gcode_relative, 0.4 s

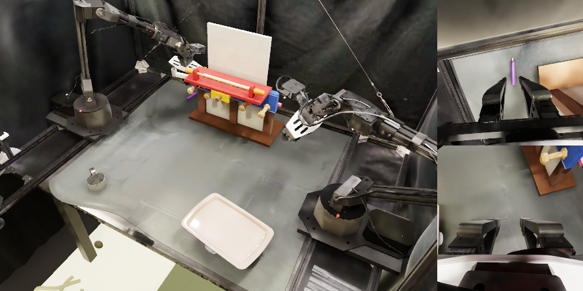R 64 -266 214, 18 55 -82, 96 -28 2, 29. L 344 253 65, 28 -4 -96, -12 -99 0, 24. Camera -682 -461 855, 64 36 -68, 49 -87 0

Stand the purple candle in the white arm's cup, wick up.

T1 G91 G1 X0.0 Y0.0 Z0.0 A0.0 B0.0 C0.0 S29.4
T2 G91 G1 X0.2 Y0.7 Z0.7 A0.0 B-0.2 C0.1 S24.7
